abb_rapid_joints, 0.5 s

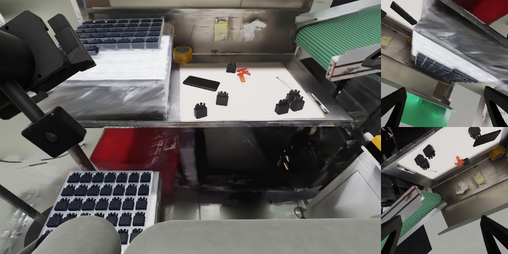R joints 47 69 127 -141 27 -40 -87, 320 -259 345, 78 -1 -63, 33 86 39, 87. L joints 46 70 128 -143 28 -37 -87, 322 249 346, 78 0 -63, -32 86 -40, 90. Torso joints 560. Base. Camera 62 59 496, 70 -1 -71, -1 -100 0
T_ROB_R: MoveAbsJ [46.8,69.0,127.3,-141.4,26.9,-39.8,-87.0], vmax, fine, tool0;
T_ROB_R: g_MoveTo 87.1;
T_ROB_L: MoveAbsJ [46.2,69.9,127.5,-142.5,27.9,-37.3,-86.8], vmax, fine, tool0;
T_ROB_L: g_MoveTo 89.5;
Set_torso [560.0];
Set_base [0.0,0.0,0.0];

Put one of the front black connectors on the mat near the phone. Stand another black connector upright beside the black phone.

T_ROB_L: g_MoveTo 89.3;
Set_base [22.9,-7.7,0.4];
